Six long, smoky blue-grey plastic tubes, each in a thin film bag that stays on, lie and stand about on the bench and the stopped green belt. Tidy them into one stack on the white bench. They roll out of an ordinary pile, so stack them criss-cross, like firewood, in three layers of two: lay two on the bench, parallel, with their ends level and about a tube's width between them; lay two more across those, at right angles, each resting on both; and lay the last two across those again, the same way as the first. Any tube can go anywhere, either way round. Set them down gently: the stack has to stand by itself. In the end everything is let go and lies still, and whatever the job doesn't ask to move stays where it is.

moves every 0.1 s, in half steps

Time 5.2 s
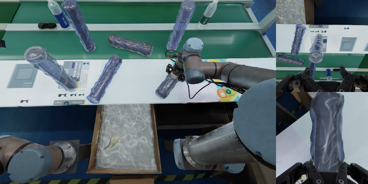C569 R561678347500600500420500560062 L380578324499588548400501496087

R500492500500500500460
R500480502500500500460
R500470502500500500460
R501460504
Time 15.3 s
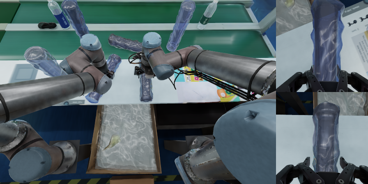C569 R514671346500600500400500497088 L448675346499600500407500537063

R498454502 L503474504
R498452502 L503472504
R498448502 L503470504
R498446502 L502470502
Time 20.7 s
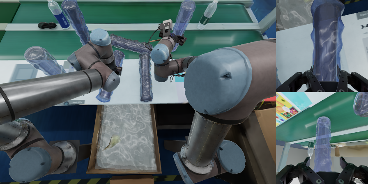C569 R558632403545535582412501547088 L462670348500600500402500518063

L628508500500448500490
L601506497500458500490
L569504497500472500490
L542502498500484500490
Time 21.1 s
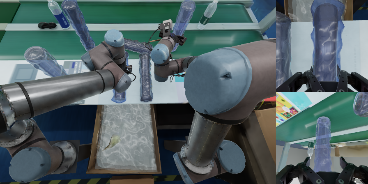C569 R558632403545535582412501547088 L475670348500600500400500500063

L522502498500492500490
L512502500
L506502499
hold
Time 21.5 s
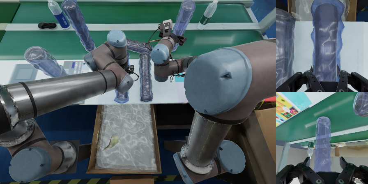C569 R558632403545535582412501547088 L477671347499600500400499497063

hold
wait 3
R506504509 L500502500
R510510519 L500504500
R515516526 L500506500
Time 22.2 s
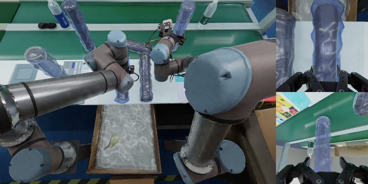C569 R558632404545534583412500547088 L477671347500600500400500497063

R521524533 L498508500
R521526535 L498510500
R523528536 L498512498
R521526537 L498512498
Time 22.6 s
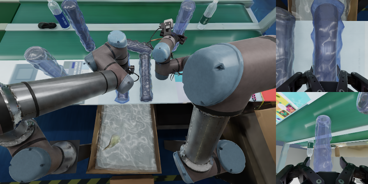C569 R560634408545534583412500547088 L478672348500600500400500497063

R521526537 L498512498
R521526537 L498512498
R523528536 L498512498
R524528538 L498512498
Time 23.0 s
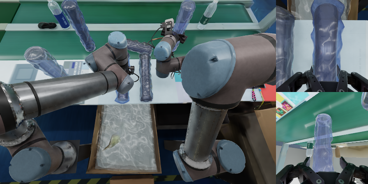C569 R563637412545534583412500547088 L478673348500600500400500497063

R524528538 L496512499
R524528538 L496512499
R521528537 L496510499
R521528537 L498510498
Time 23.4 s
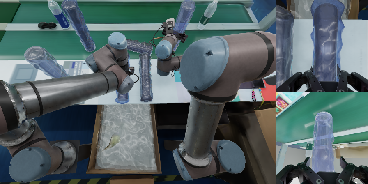C569 R565640417545534583412500547088 L478674348500600500400500497063

R521528537 L498510498
R523528536 L498512498
R523528536 L498512498
R523528536 L498512498
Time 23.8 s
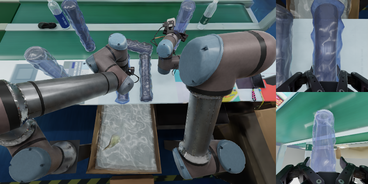C569 R568643421545534583412500547088 L478675348500600500400500497063

R524528538 L496512499
R521526537 L496512499
R517520527 L496510499
R512516518 L498510498
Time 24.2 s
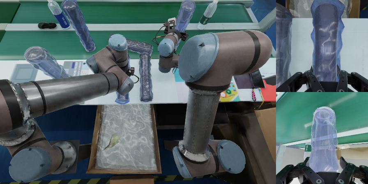C569 R570646425545534583412500547088 L478676348500600500400500497063

R508510509 L498508498
R505508505 L498506498
R502504502500500500460 L498504498500500500525
R502504502500500500460 L498502498500500500525
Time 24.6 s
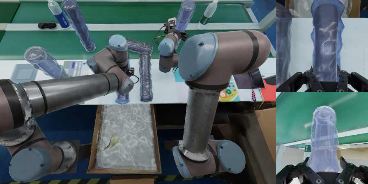C569 R571646426545534583412500547088 L478677348500600500400500497063

R502502502500500500460 L498502498500500500525
R502500500 L498500498500500500525
R502498500500500500460 L498496500500500500523
R500496500500500500460 L498494500500500500505
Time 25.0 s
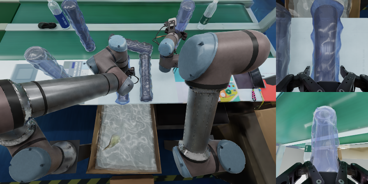C569 R571646426545534583412500547063 L477677347500600500400500497088

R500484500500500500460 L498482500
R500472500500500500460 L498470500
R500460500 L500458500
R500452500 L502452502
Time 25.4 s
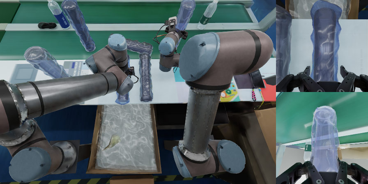C569 R571644426545534583412500547063 L477675347499600500400499497088

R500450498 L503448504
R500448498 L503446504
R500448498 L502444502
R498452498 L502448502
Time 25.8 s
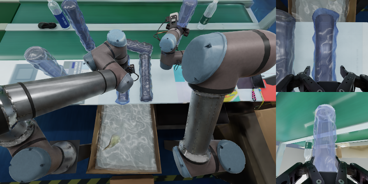C569 R571638426545534583412500547058 L477669347499600500400499497088

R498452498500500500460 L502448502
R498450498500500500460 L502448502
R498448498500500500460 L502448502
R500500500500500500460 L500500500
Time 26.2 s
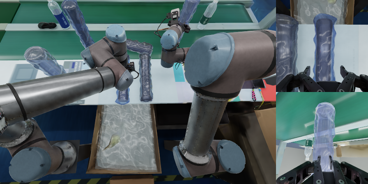C569 R571633426545535583412501547021 L477664347499600500400499497088

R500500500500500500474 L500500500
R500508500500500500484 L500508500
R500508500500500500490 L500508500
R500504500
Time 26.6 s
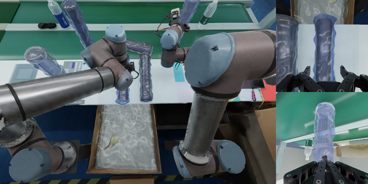C569 R571634426545534583412500547001 L477664347500600500400500497088

hold
hold
hold
R500502500500500500540 L500490500
R500500498500500500540 L500484500
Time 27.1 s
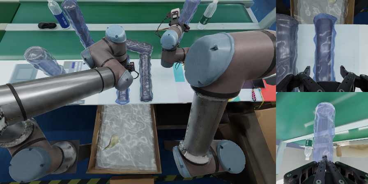C569 R571634426545534583412500547000 L477664347500600500400500497088

R500500498500500500540 L500476500
R500500498500500500540 L502470502
R500500500500500500540 L502468502
R500500500500500500540 L502470502
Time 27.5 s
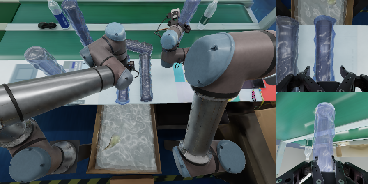C569 R571634426545534583412500547040 L477662347499600500400499497088

R498500500500500500540 L502472502
R500500500500500500540 L502474502
R500500500500500500539 L502476502
R500500500500500500524 L500478502
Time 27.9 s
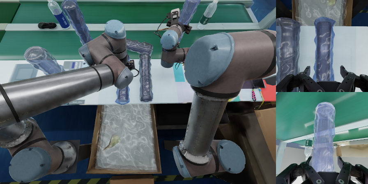C569 R571634426545534583412500547078 L477659347499600500400499497088

R500500500500500500511 L500480502
R500500500500500500507 L500482502
L502482502
L502484502
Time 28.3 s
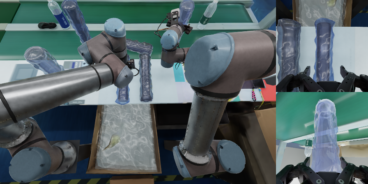C569 R571634426545534583412500547088 L477658347499600500400499497088

L502484502
L500486502
L500486502
L500486502
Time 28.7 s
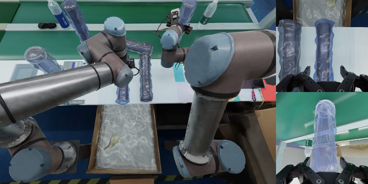C569 R571634426545534583412500547088 L477657347499600500400499497088

L500486502
L500486502
L500486502
L500486502
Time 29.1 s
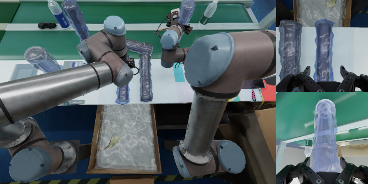C569 R571634426545534583412500547088 L477656347499600500400499497088

L502486502
L502488502
L502490500
L500492500
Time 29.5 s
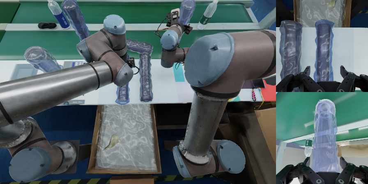C569 R571634426545534583412500547088 L477655347499600500400499497088

L500492500
L500494500
L500494500
L500494502
L500496502
hold
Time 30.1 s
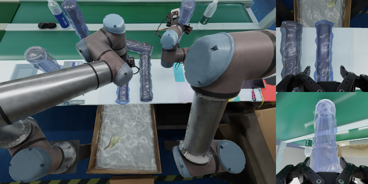C569 R571634426545534583412500547088 L477654347500600500400500497088

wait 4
R500512502
R501524504
R501534506
R502542508
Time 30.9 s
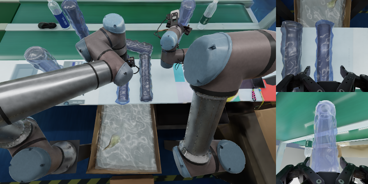C569 R571636426545535583412501547088 L477654348500600500400500497088

R502540510
R502542510
R502542510
R502544510
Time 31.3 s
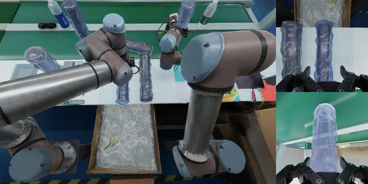C569 R571641427545535583412501547088 L477654348500600500400500497088

R502546512
R504542509
R503532507
R503520506
